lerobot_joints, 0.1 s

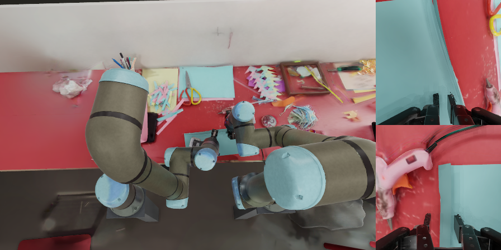R joints 96 -97 153 -162 -91 -88, 315 -153 28, 26 2 -97, -96 -9 -26, 36. L joints -5 -75 146 -174 -52 19, 264 -80 20, 61 -22 -76, 72 -26 64, 15. Camera -172 45 1017, 46 0 -89, -3 -100 -1
{"right_j1.pos": 96.3, "right_j2.pos": -96.8, "right_j3.pos": 153.3, "right_j4.pos": -162.3, "right_j5.pos": -90.6, "right_j6.pos": -88.5, "right_grip.pos": 41, "left_j1.pos": -5.2, "left_j2.pos": -75.1, "left_j3.pos": 146.2, "left_j4.pos": -173.6, "left_j5.pos": -52.0, "left_j6.pos": 19.4, "left_grip.pos": 17}

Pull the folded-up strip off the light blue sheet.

{"right_j1.pos": 96.3, "right_j2.pos": -96.0, "right_j3.pos": 153.5, "right_j4.pos": -163.4, "right_j5.pos": -90.6, "right_j6.pos": -88.5, "right_grip.pos": 21, "left_j1.pos": -5.2, "left_j2.pos": -75.1, "left_j3.pos": 146.2, "left_j4.pos": -173.6, "left_j5.pos": -52.0, "left_j6.pos": 19.4, "left_grip.pos": 17}
